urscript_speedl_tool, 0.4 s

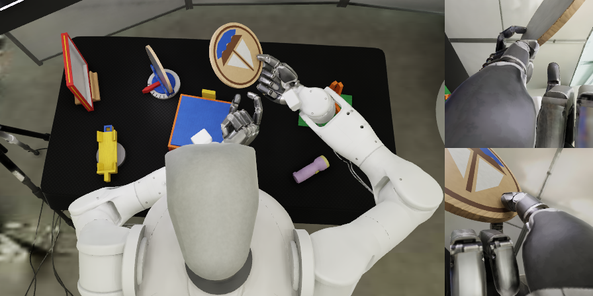R 92 900 560, -70 -60 38, 54 -80 -26, 8, tips -37 -88 194, -37 -102 194, -22 -79 98, -2 -81 91, 17 -86 81. L 53 899 438, -2 -26 96, 72 -67 -17, 29, tips -43 78 195, -42 114 195, -24 80 97, -4 80 92, 15 86 82. Camera 1218, 0 95 31, 100 0 0

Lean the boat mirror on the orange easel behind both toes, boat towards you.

speedl(in_tool([-0.100, 0.013, -0.102, 0.73, 0.88, -0.91]), a=5) # right
rq_move(255) # right
set_thumb([0.000, 0.000, 0.000]) # right
set_index([0.000, 0.000, 0.000]) # right
set_middle([0.000, 0.000, 0.000]) # right
set_ring([0.000, 0.000, 0.000]) # right
set_little([0.000, 0.000, 0.000]) # right
speedl(in_tool([0.072, -0.121, -0.014, -0.44, 0.33, 0.65]), a=5) # left
rq_move(174) # left
set_thumb([0.000, 0.000, 0.000]) # left
set_index([0.000, 0.000, 0.000]) # left
set_middle([0.000, 0.000, 0.000]) # left
set_ring([0.000, 0.000, 0.000]) # left
set_little([0.000, 0.000, 0.000]) # left
